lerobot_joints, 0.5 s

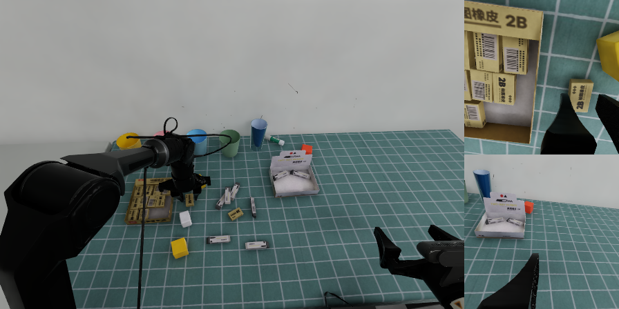R joints -5 1 0 -1 23 -7, 177 -318 177, 93 -10 -35, -5 -99 15, 100. L joints -21 117 -79 3 55 -31, 364 170 28, 0 1 -100, 14 -99 -1, 35. Camera 25 49 603, 66 -3 -75, -3 -100 1
{"right_j1.pos": -4.7, "right_j2.pos": 0.6, "right_j3.pos": 0.5, "right_j4.pos": -1.0, "right_j5.pos": 22.6, "right_j6.pos": -6.9, "right_grip.pos": 100, "left_j1.pos": -20.6, "left_j2.pos": 117.1, "left_j3.pos": -78.9, "left_j4.pos": 3.0, "left_j5.pos": 54.9, "left_j6.pos": -31.1, "left_grip.pos": 35}

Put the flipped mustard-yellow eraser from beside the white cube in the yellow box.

{"right_j1.pos": -4.7, "right_j2.pos": 0.6, "right_j3.pos": 0.5, "right_j4.pos": -1.0, "right_j5.pos": 22.6, "right_j6.pos": -6.9, "right_grip.pos": 100, "left_j1.pos": -20.6, "left_j2.pos": 118.3, "left_j3.pos": -77.7, "left_j4.pos": 3.2, "left_j5.pos": 52.6, "left_j6.pos": -31.2, "left_grip.pos": 35}
